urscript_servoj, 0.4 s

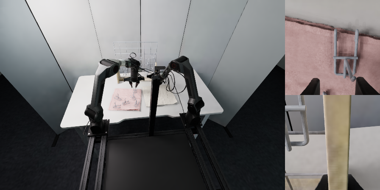R joints 34 124 -57 56 -47 -27, 474 -147 88, 91 -11 -41, -11 -99 1, 11. L joints -39 121 -89 8 60 -46, 346 59 81, 11 5 -99, 5 -100 -5, 30. Camera -487 81 780, 71 -8 -70, -11 -99 0
servoj([0.5984, 2.1612, -0.9998, 0.9697, -0.8191, -0.4668]) # right
rq_move(226) # right
servoj([-0.6831, 2.1132, -1.5524, 0.1440, 1.0457, -0.8005]) # left
rq_move(179) # left

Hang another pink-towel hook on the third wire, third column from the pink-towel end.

rq_move(255) # right
servoj([-0.7215, 2.1388, -1.6175, 0.2183, 1.1192, -0.8537]) # left
